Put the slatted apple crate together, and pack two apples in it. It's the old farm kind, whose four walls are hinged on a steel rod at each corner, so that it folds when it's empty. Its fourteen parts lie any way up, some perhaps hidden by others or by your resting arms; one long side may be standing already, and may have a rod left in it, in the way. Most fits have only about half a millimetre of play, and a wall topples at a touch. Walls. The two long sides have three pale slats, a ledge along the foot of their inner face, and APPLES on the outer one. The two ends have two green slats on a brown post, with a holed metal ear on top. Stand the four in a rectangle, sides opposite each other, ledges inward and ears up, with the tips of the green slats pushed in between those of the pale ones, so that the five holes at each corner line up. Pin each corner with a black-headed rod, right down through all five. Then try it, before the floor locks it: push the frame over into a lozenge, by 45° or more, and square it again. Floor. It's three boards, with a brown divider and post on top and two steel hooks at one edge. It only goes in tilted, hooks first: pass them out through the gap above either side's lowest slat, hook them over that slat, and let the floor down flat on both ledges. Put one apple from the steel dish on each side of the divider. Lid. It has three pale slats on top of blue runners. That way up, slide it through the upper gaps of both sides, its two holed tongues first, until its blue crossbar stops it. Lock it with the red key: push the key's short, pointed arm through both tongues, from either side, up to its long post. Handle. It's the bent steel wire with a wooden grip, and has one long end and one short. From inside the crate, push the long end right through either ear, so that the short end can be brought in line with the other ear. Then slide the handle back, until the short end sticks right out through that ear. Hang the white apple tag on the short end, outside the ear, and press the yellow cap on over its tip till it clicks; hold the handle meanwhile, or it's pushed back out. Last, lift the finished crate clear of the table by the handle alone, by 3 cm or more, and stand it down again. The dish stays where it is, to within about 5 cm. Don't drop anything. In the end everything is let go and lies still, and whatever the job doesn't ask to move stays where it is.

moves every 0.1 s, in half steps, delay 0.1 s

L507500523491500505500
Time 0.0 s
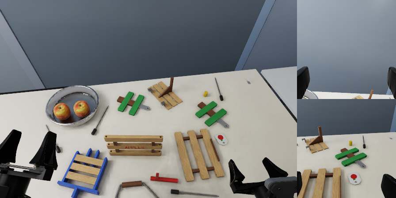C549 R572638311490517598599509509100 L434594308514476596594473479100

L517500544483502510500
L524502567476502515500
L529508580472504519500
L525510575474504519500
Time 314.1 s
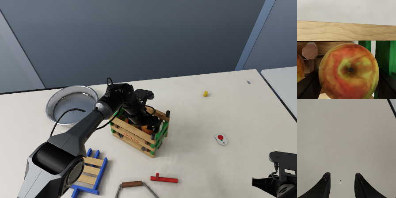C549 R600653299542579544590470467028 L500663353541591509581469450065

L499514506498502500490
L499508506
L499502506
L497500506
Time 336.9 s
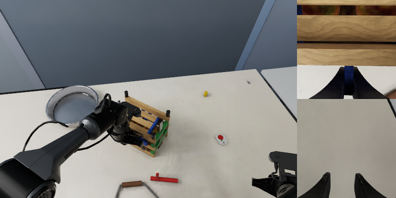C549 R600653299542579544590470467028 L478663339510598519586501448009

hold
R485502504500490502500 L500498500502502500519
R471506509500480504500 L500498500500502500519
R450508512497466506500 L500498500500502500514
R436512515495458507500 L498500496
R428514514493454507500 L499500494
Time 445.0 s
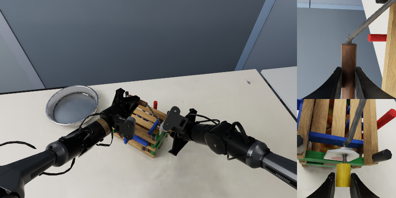C549 R516649343456575549549474583017 L489629360565519574490598484017

R515502494
R517506492 L496500504
R517506494 L496500504
R515506492 L496500504
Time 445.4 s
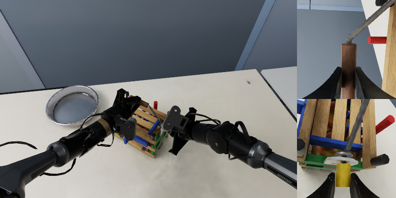C549 R516648344454574549547474584017 L490629360566519573490598484018

R515506492 L496500504
R515506492 L496500504
R515506492 L496500504
R513506493 L496500504
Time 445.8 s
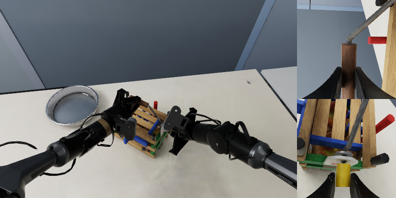C549 R516648343454574549548474584017 L490629360566519573490598484018

R509506495 L496500504
R504508498 L496500504
R504510500 L496500504
R502510500 L496500504
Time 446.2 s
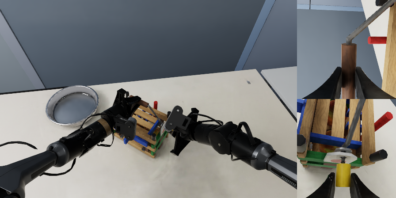C549 R517647343454574549549475584017 L490629360566519573490598484018

R502508498 L496500502
R500508498
R500508498
R500508498
R500508498
R500508498
R500508498
R500506498
R500504498
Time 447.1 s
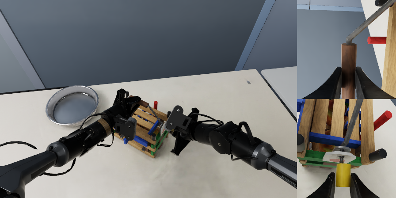C549 R518647343454574549549475584017 L490629360566519573490598484018

R500504498
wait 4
R505504495
R511508491498502498490
R507506493
R502498498
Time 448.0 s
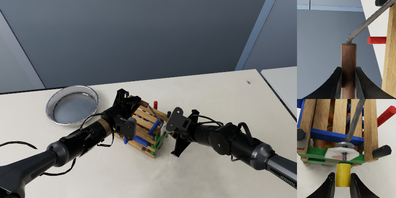C549 R518649342455576548549476584017 L490629360566519573490598484018

R498494502
R496492504
R494492503
R491492505
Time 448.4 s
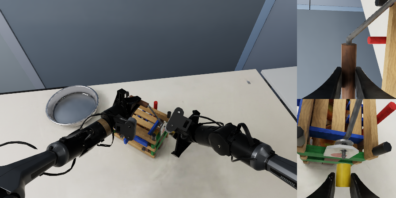C549 R519649342456576548550476583017 L490629360566519573490598484018

R491492507
R491490507
R491492507
R491494507
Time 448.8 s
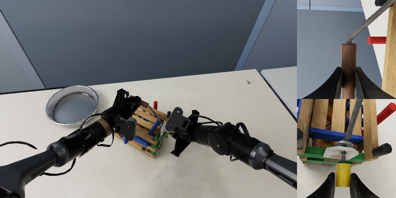C549 R518650343456576548550476583017 L490629360566519573490598484018

R492492503
R488490501
R490486503
R491482507
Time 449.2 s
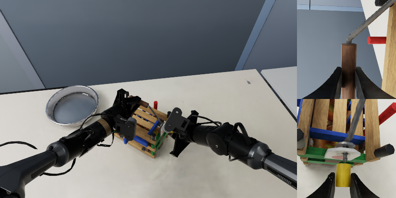C549 R518650342456576548550477583017 L490629360566519573490598484018

R491484509
R491490511
R491490509
R491490507
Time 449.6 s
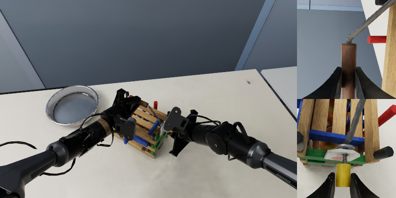C549 R517650343456576548550477583017 L489629360566519573490598484018

R491488507
R491488507
R491488505
R493488505
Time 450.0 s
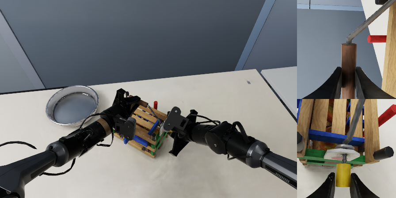C549 R517650343456576548550477583017 L489629360566519573490598484018

R493488505
R494488503
R494490503
R496492504
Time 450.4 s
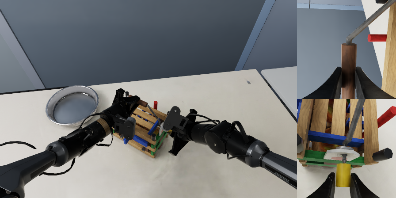C549 R517650343456576548550476583017 L489629360565519573490598484018

R496494502 L504500498
R498496502 L504500498
R498496502 L504500498
R498496502 L504500498
R498496502 L504500498
R498496502 L504500498
R498496502
R498496502
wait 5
R502498498
R506498497
R509496495500498502490
R513494493
R513498493
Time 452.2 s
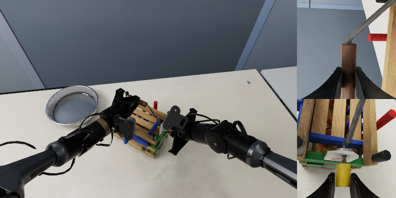C549 R516648343455575548549475584017 L489629360565519573490598484018

R515506494 L494500503
R515508494 L493500505
R515506494 L493500505
R515506494 L494500503
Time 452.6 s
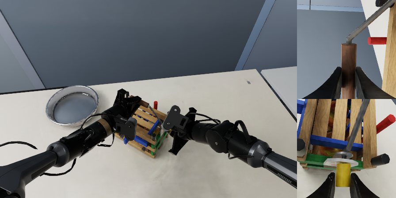C549 R516648343454575548548475584017 L490629360566519573490598484018

R515506494 L494500503
R515506494 L494500503
R513506495 L494500503
R508506497 L494500503
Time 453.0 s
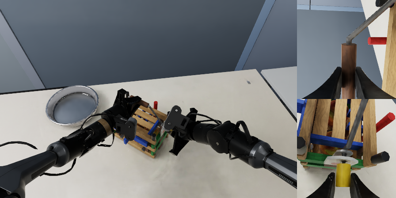C549 R517647343454575548549476584017 L490629360566519573490598484018

R506506497 L496500504
R504508498
R502508498
R500508498
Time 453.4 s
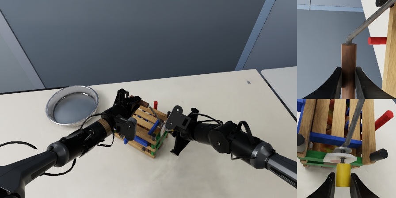C549 R518647343454575548549476584017 L490629360566519573490598484018

R500506498
R500506498
R500506498
R500506498
R500506498
R500506498
R500504498
R500504498
R500504498
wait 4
R504504496
R511506493500502500490
R509504495
R504496498
